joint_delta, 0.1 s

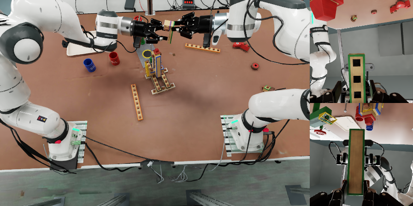R joints 3 -26 28 -147 113 126 52, 395 -111 417, 24 94 -23, -97 22 -9, 31. L joints -18 20 -21 -112 -101 115 -40, 404 -78 362, -23 -97 -5, 97 -23 9, 55. Camera -257 11 1030, 39 -1 -92, -5 -100 -1

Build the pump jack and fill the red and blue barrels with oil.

R500501500500500500500470 L492513497515496510501499
